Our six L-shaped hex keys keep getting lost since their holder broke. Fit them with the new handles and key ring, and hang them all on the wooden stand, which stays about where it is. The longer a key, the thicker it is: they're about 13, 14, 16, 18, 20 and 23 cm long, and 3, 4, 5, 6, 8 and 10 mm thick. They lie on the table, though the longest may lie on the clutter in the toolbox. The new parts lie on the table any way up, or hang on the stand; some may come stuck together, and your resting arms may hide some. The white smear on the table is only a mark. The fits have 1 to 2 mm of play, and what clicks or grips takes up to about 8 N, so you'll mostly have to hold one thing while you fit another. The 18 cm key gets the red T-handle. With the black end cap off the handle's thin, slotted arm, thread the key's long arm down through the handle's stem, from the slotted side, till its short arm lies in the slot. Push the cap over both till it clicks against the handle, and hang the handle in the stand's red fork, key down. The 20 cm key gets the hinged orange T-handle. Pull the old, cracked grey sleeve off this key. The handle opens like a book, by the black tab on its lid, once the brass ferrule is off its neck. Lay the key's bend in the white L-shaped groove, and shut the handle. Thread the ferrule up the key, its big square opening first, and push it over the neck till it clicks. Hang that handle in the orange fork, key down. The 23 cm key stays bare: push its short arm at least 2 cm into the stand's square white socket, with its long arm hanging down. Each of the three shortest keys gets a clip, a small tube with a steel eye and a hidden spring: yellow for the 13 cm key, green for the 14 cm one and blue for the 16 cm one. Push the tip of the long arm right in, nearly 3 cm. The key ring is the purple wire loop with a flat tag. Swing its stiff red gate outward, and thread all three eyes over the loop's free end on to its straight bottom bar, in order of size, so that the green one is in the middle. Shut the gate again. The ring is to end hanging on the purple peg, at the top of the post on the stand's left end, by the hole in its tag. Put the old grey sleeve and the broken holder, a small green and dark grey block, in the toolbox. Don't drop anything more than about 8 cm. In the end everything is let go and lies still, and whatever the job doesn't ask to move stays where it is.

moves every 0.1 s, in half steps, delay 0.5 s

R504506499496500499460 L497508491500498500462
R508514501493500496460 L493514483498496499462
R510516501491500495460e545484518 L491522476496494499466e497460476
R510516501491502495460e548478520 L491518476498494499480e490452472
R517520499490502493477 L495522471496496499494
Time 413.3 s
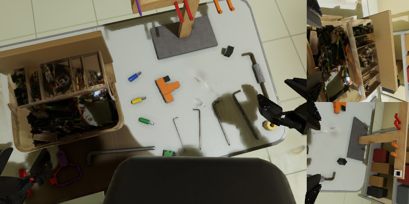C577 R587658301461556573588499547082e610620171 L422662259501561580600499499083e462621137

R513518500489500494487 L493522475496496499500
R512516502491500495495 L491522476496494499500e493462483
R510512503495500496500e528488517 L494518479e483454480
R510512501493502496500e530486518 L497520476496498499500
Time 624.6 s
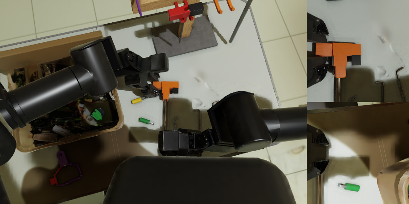C577 R514701259450586500502502600000e620625266 L509702312546589500500500400026e427609258

hold
hold
hold
R500476500
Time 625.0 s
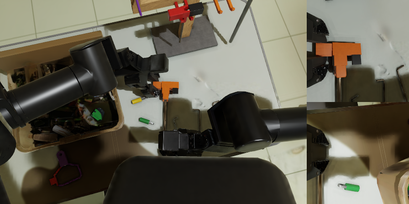C577 R514701259450586500502502600000e621625266 L509702312546589499497501400026e427609258

R501452496499502502500
R497452522498504514500
R502470553497506522500
R507480563497508522500
R506484559495510522500
R508488561493510521500
R511490564494510519500
R512490567495512517500
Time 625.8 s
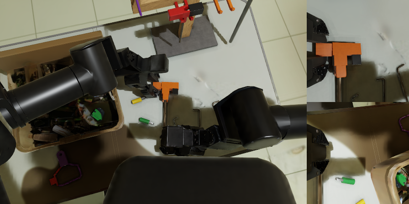C577 R514694263445583501504502600000e624621265 L509702312546589499497500400026e427609258

R512490567495514515500e517492480
R514492567495516515500e512498483
R516496562494518511500
R518500554492516504500
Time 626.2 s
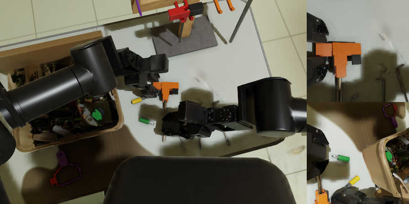C577 R515690277432574503510505599000e634612262 L509702312546589499497500400026e427609258

R513498544494514505500
R509496538496512505500
R508498528495510503500
R504498514
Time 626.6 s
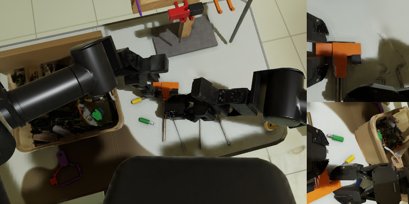C577 R517688291425566509520509598000e637609259 L509702312546589499497500400026e427609258

R501504511
R501508509497502501500
R501508509497504501500
R499506504
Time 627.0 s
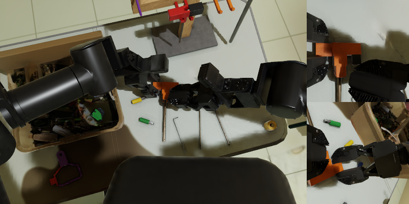C577 R520688300425565514529513595000e637609259 L509702312546589499497500400026e427609258

R499506504497504503500
R499506504
R499508504
R499506502497502501500
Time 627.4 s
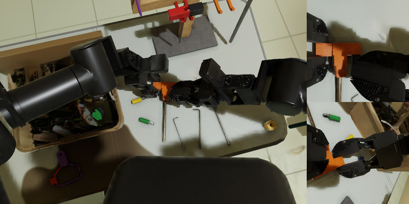C577 R521689303426565515531514594000e637609259 L509702312546589499497500400026e427609258

R498502499
R497500497
R497498497
R497498497
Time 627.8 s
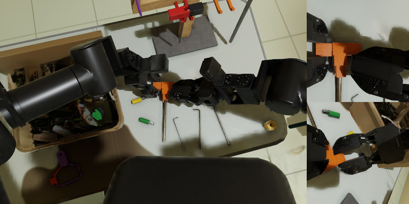C577 R522691305426565517533515593000e637610259 L509702312546589499497500400026e427609258

R497498497
R497498497
R497498497
hold
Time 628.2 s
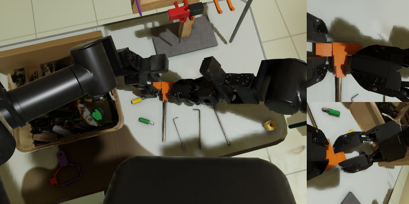C577 R522691305426565517534515593000e636610259 L509702312546589499497500400026e427609258

hold
R499504497
R499508497
R503514499
R503514499
R503514499
R503514499
R503514499
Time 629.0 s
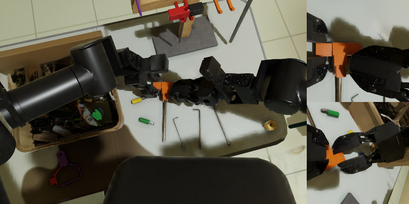C577 R521691305425564517534516593000e636611259 L509702312546589499497500400026e427609258

R503512499
R502512501
R503516499
R503516499
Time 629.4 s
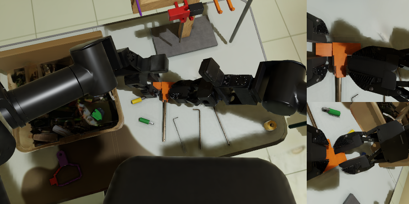C577 R521693305425564517534516593000e636612259 L509702312546589499497500400026e427609258

R504514499
R504512499
R507510498
R508510496
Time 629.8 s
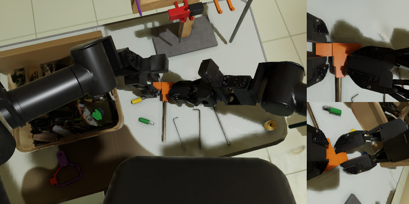C577 R521695305425564517534516593000e635613259 L509702312546589499497500400026e427609258

R508510496
R508510496
R508510496
R508510496
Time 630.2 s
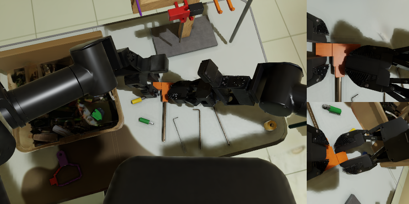C577 R521696305424563517534516593000e635612258 L509702312546589499497500400026e427609258

R508510496
R500500500500500500500
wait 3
R523484495
R546466487499500497500
R554468482497498482540
R548476475495494471540
R543478476496492467540
R544480480496494465526
R543482478496494465515
R540482479496492465507
R542484480494492467500
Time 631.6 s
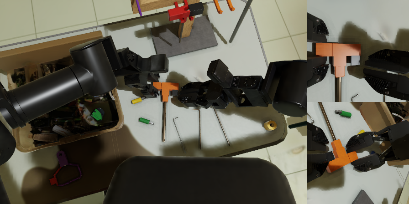C577 R531693301431571514535516592015e639605258 L509702312546589499497500400026e427609258

R543486482496494467500
R549488486496494465500e466526535
R550490487494494465500e458526541
R551492491494494465500
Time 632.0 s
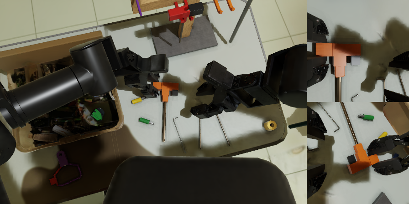C577 R542692295452588507535512593049e638602261 L509702312546589499497500400026e427609258

R555496492494494465500
R557500491494494465500
R563504493495496463500
R568506490493494462500
